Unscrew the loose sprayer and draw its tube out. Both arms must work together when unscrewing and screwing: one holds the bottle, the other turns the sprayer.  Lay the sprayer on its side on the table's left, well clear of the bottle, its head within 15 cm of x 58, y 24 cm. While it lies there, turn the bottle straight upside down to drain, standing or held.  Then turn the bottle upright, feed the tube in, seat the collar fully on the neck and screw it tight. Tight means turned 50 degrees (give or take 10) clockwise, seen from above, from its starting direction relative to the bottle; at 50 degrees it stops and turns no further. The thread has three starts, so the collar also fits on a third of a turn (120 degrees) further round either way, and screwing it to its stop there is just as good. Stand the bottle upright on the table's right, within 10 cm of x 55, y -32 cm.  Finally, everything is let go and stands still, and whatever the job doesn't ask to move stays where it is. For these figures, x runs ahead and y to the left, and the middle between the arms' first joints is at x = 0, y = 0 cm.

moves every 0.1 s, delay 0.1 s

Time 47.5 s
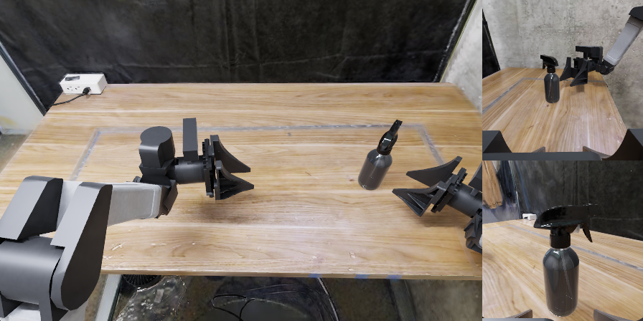C547 R594643366429501570570502571074 L504627356599504513514499401045

R498484496503498498500
R498485496503498498500
R499487497502499498500
R499492498
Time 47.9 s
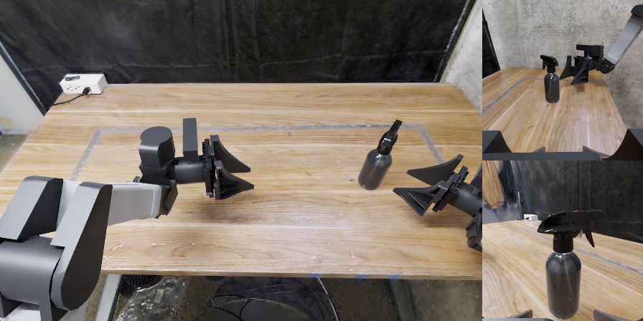C547 R594640366428501569569500572074 L504627356599504513514499401045

R500499498
R500505498
R500507499
R500506500
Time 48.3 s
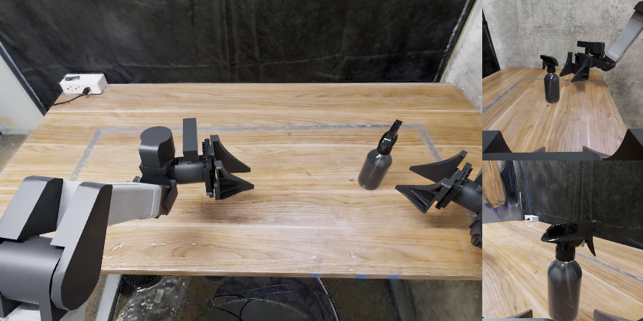C547 R594637365428500569569498572074 L504627356599504513514499401045

R500504500
R500503500
R500502501
hold
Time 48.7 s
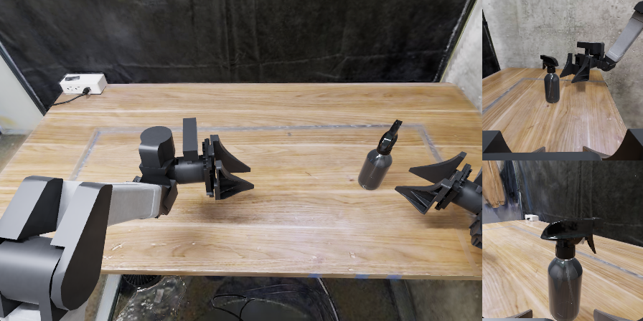C547 R594638365428501569569499572074 L504626356599504513514500401045

hold
hold
hold
hold
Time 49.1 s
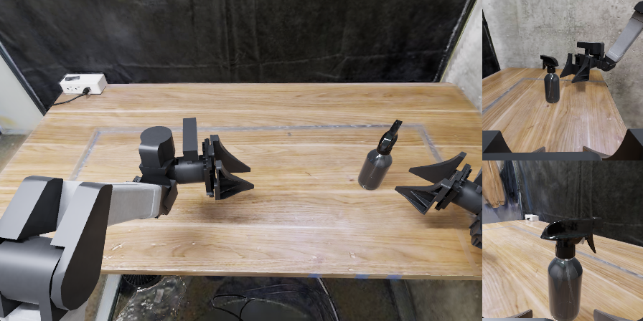C547 R594638365428501569569499572074 L504626356599504513514500401045

hold
hold
hold
hold
